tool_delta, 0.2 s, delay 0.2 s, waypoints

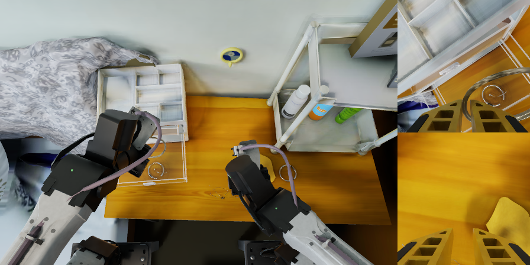R 117 704 161, -7 81 59, 99 -2 15, 18. L -149 608 197, 9 85 51, 87 18 -46, 6. Camera 776, 0 94 35, 100 0 0

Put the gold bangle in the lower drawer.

R472557506506501491505 L473512529510506468497
